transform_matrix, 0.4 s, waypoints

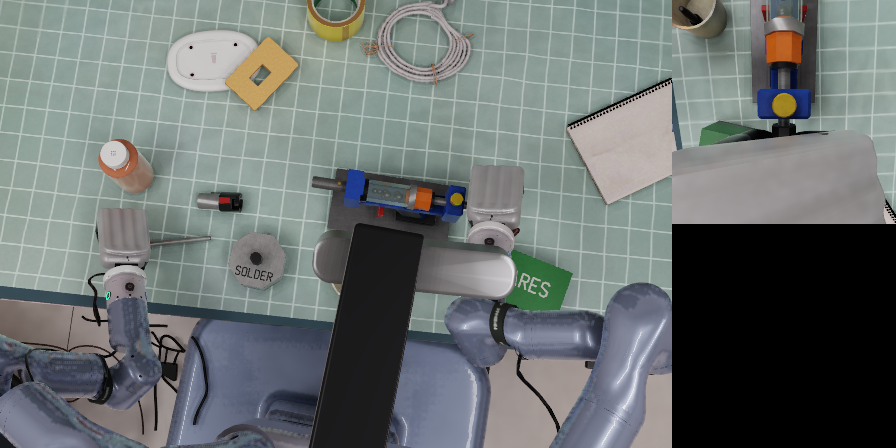R 426 -176 121, 1 17 -99, 100 -3 1, 23, tips -13 73 144, -28 111 142, -27 76 81, -46 82 80, -63 89 75. L 312 359 13, 3 -8 -100, 97 24 1, 19, tips 12 75 140, 28 111 139, 26 80 79, 43 82 74, 61 89 69. Camera 141 7 1386, 18 2 -98, 13 -99 0
right matrix: 0.025 1.000 0.010 0.426 0.985 -0.027 0.171 -0.176 0.171 0.006 -0.985 0.121; gripper: 0.023; thumb: -0.013 0.073 0.144; index: -0.028 0.111 0.142; middle: -0.027 0.076 0.081; ring: -0.046 0.082 0.080; little: -0.063 0.089 0.075
left matrix: -0.235 0.972 0.032 0.312 0.968 0.237 -0.083 0.359 -0.088 0.011 -0.996 0.013; gripper: 0.019; thumb: 0.012 0.075 0.140; index: 0.028 0.111 0.139; middle: 0.026 0.080 0.079; ring: 0.043 0.082 0.074; little: 0.061 0.089 0.069

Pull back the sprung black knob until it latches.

right matrix: 0.026 1.000 0.010 0.425 0.985 -0.027 0.171 -0.190 0.171 0.005 -0.985 0.120; gripper: 0.000; index: -0.028 0.110 0.142
left matrix: -0.229 0.973 0.025 0.311 0.969 0.231 -0.090 0.359 -0.093 0.003 -0.996 0.015; gripper: 0.040; thumb: 0.013 0.070 0.142; index: 0.028 0.113 0.140
